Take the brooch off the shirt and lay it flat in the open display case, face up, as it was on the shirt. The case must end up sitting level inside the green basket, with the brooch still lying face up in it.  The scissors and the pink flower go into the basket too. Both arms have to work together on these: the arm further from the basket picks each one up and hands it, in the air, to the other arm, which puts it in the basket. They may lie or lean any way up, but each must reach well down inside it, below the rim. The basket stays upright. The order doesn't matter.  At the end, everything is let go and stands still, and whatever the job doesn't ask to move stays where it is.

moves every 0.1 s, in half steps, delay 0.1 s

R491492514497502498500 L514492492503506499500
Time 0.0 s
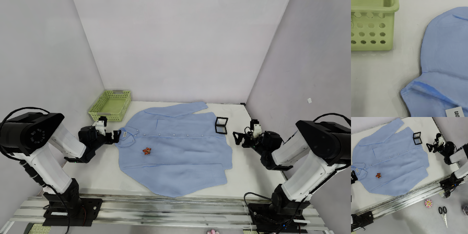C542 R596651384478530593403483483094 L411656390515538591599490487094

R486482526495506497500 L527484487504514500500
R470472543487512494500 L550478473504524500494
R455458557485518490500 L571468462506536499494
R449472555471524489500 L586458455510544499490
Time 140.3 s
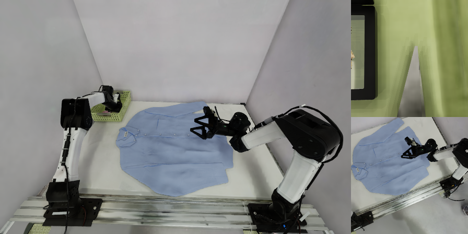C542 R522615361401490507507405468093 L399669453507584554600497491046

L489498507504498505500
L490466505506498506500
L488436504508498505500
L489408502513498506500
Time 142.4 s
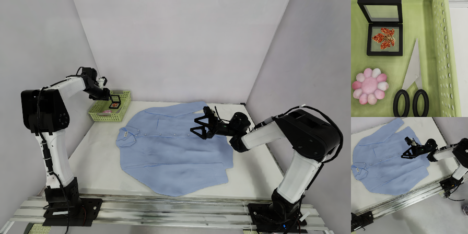C542 R522615361401490507507405468093 L395629434505578563600498494046

L482486503505496503500
L482486505505496503500
L481486507505496503500
L481492507502494504500
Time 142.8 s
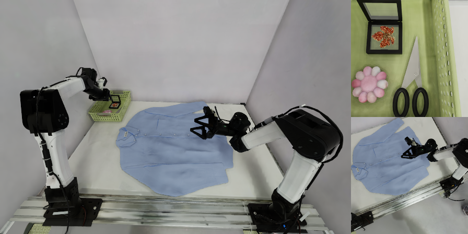C542 R522615361401490507507405468093 L395630434505578562600498494046

L483498508502494504500
L482504510501494503500
L482502510502494504500
L483500508502494504500
L481492507504494505500
L481488507504494505500
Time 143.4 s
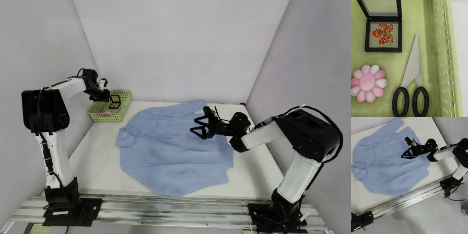C542 R522615361401490507507405468093 L395632434505579561600497494046

L481490507504494505500
L481488507504494505500
L481488507504494505500
L481488507504494505500
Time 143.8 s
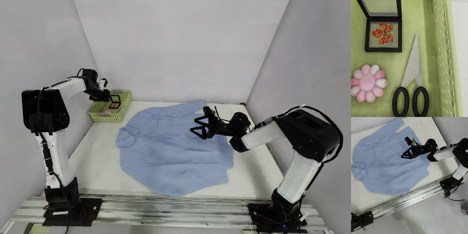C542 R522615361401490507507405468093 L395632434505579561600497494046

L481490507504494505500
L481490507504494505500
L483490508505496503500
L483488508505496503500
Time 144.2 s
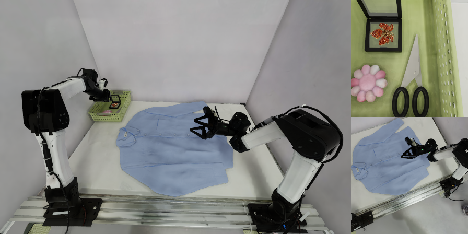C542 R522615361401490507507405468093 L395632434505579561600497494046

L483490508505496503500
L483490508504496505500
L484490506504496505500
L484490506502496504500
